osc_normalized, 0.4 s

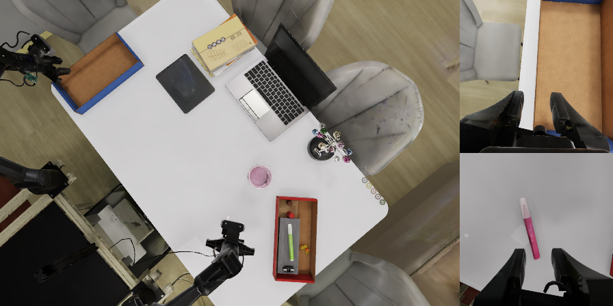R 388 -320 80, 5 1 -100, 63 -78 2, 31. L 317 572 89, 44 1 -90, 0 -100 -1, 32. Camera 533 -142 1063, 6 7 -100, 77 -64 0

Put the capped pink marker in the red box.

[0.017, 0.015, -0.031, -0.020, 0.000, 0.211, 0.30, 0.000, 0.000, 0.000, 0.000, 0.000, 0.000, 0.28]
